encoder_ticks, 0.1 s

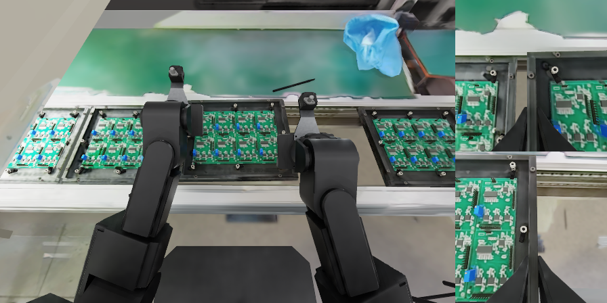R joints 0 0 22 -123 13 -17 88, 463 -121 35, 61 -1 -79, 0 -100 1, 10. L joints 11 -1 -19 111 -7 17 -85, 541 129 32, 61 1 -79, 0 -100 -1, 10. Torso joints 120. Base. Camera 220 24 431, 50 0 -86, 0 -100 0
2050,2050,2295,644,2193,1850,3046,10,2171,2037,1837,3314,1972,2244,1079,10,120,0,0,2048

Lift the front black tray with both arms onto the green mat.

2045,2048,2293,630,2196,1848,3040,0,2179,2038,1836,3327,1973,2242,1081,0,120,0,0,2048
